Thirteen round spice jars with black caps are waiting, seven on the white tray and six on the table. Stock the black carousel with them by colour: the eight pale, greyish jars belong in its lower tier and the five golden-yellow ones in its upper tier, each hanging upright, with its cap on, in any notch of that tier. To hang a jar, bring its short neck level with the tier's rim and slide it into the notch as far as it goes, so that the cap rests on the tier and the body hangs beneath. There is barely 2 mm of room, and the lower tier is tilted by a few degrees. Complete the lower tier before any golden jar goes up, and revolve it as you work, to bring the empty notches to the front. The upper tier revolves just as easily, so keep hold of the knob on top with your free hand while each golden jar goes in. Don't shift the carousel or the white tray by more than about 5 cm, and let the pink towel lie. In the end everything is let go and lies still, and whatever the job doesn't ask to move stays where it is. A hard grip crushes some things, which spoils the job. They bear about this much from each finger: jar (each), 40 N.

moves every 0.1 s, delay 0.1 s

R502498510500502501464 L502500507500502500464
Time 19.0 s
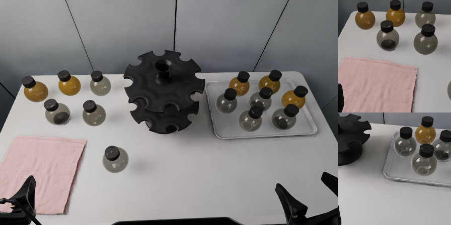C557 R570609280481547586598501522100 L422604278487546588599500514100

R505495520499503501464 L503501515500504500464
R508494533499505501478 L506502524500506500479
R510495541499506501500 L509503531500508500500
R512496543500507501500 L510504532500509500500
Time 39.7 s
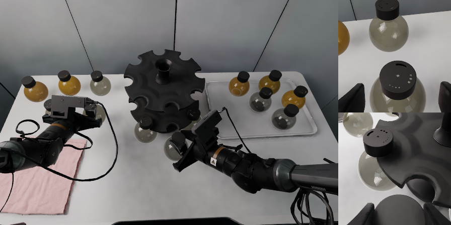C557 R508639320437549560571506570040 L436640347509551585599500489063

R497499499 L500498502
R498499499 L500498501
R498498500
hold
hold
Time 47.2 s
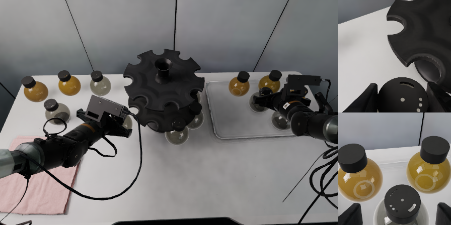C557 R589638362505553585600500493063 L464638341531554578592504460041

R502502498
R501502498
hold
hold
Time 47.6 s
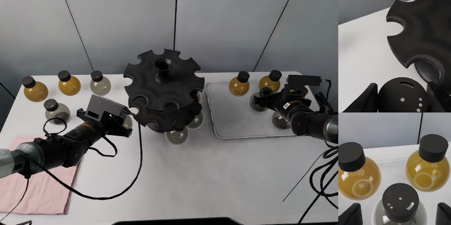C557 R589638362506553584600500493063 L464637342531554578592504460041

hold
L504499504501500498500
L508499509
R501505505502500499500 L511499512501501497500
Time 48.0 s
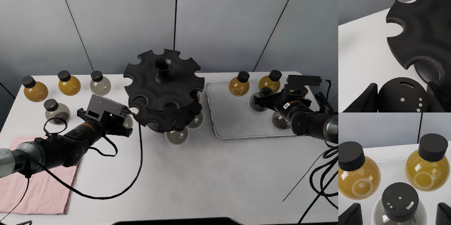C557 R589638362506554584600500493063 L465637343532553578592504460041

R502510511503500499500 L513499512502501496500
R503514516504500499500 L512500509501501497500
R503513520504500500500 L512501507
R502509519504500500500 L512502506500502499500
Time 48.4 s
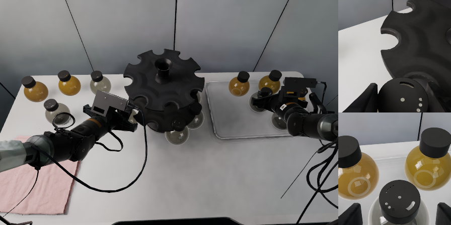C557 R590644365507553584600500492063 L468638346534552579591502460041

R502507517504500500500 L513501505501503500500
R501504513503500500500 L513500506
R500502510 L513499506501503499500
R500499507 L512498503501503499500
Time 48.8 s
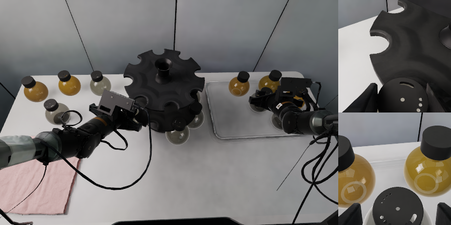C557 R590647369507552585600500492063 L472639348536553577590502457041

R500499504 L511497500501503499500
R499499503502499500494 L514497491501505500500
R499499502502500500494 L516497485501506500500
R500498502501500500489 L519498480501508501500
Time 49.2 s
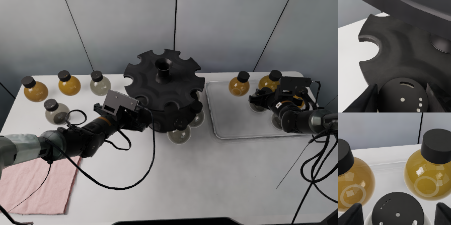C557 R591647370507551586600500492058 L476640346539553576589501454041

R499498502501500500489 L519497477501508501500
R499498502501499500489 L522497478501509501500
R500498502501500500489 L523498479501509500500
R500492502501500500489 L523498483501508500500
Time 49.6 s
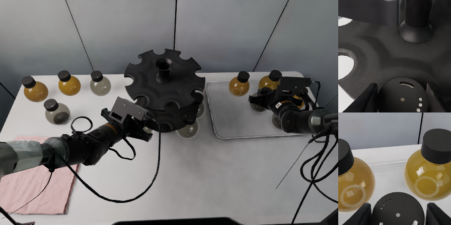C557 R590647370507551586600500492042 L483640339545554572584502446041

R500487501501500500489 L522499485500508500500
R499480500501500500494 L518500489500506500500
R498473499501499500494 L514500493500504500500
R493467494501498500494 L507501496
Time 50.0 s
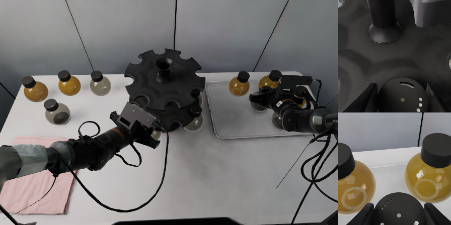C557 R591644370507551586600500492041 L489640335550554568580502440041

R487464489500497500505 L502502499
R478469481500495500500 L499502500
R470477475500493500500
R477489479499495500500
